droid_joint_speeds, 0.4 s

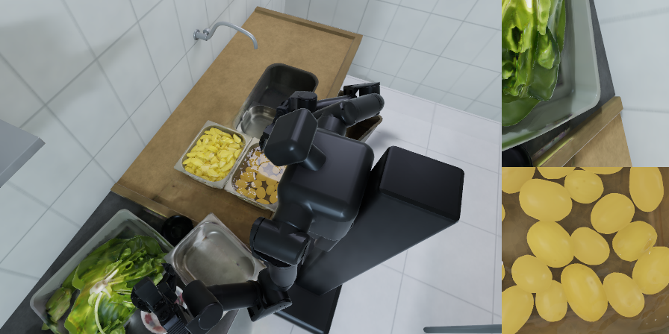R joints 46 -55 -18 -153 19 45 72, 218 -255 155, 9 30 -95, 99 -13 5, 74. L joints 4 7 47 -130 -30 47 -91, 379 434 242, 76 -32 -57, -39 -92 0, 103. Camera -13 443 1281, 21 -45 -86, -90 -43 0

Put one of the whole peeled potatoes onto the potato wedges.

[-0.22, -0.30, 0.26, 0.03, 0.03, 0.02, 0.11, 0.28, 0.00, 0.00, 0.00, 0.00, 0.00, 0.00, 0.00, 0.00]
